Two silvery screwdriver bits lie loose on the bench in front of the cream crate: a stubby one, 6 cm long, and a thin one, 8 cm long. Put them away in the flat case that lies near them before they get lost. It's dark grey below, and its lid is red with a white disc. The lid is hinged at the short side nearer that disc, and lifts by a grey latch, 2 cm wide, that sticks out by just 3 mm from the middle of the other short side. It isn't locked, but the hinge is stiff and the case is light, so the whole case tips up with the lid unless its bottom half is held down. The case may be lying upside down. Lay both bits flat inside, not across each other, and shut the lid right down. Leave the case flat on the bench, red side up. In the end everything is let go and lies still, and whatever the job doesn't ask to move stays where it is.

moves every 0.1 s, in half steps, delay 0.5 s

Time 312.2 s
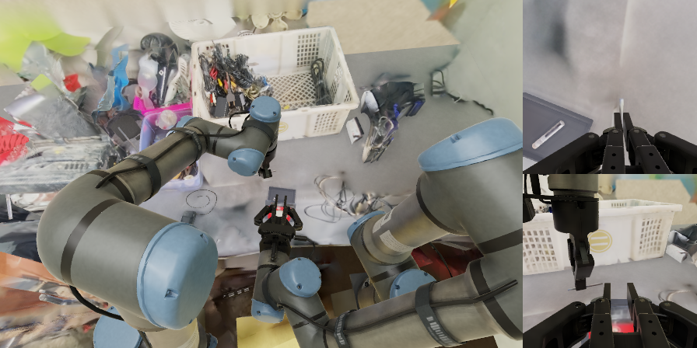C566 R513704322513528595599499487020 L499727351494599491475507597004

L505496497
L503500494498502500496
L505498495
L505498495498504500496
L505498497
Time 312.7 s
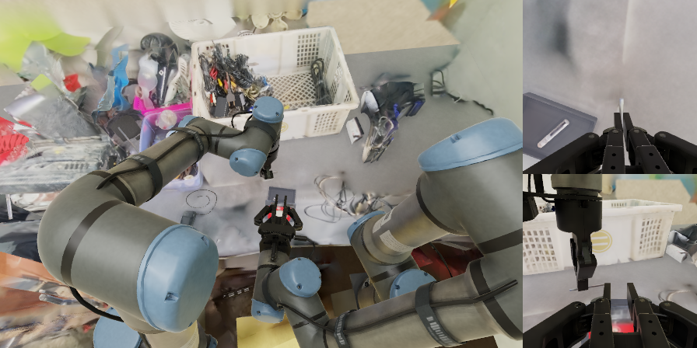C566 R513704322513528595599499487020 L500726351493599491478508597004

L505498495500504500496
L503498496500504502496
L505498495
L503498496498504500496
L505498497
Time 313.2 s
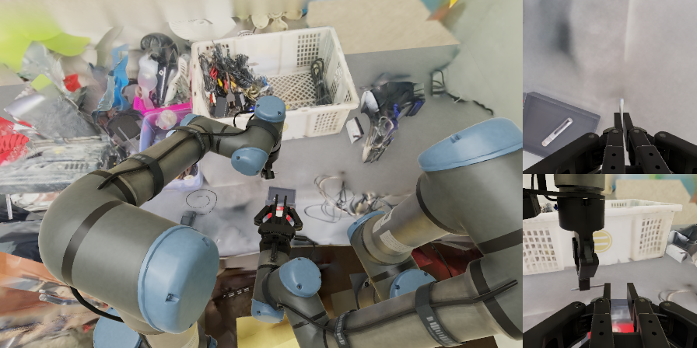C566 R513704322513528595599499487020 L501726350493599490479509597004

L502498498
hold
hold
hold
hold
